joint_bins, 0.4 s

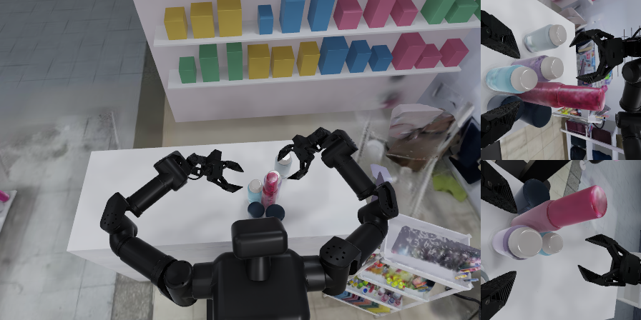R joints -65 -52 52 -91 -26 18 91, 457 -152 205, -23 67 -71, 95 32 0, 94. L joints 101 124 103 -108 57 24 -51, 428 14 208, -9 -85 -52, -99 11 0, 74. Camera -125 40 1302, 52 -1 -86, -6 -100 -2

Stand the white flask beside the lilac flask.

126 127 131 129 127 127 127 255 128 128 128 128 128 128 128 200
